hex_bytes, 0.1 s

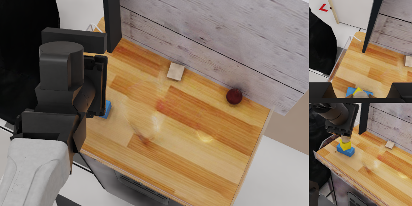R -118 710 284, 7 72 69, 99 0 -11, 27. Camera 791, 0 94 35, 100 0 0

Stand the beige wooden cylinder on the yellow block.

800800800800800800D8B
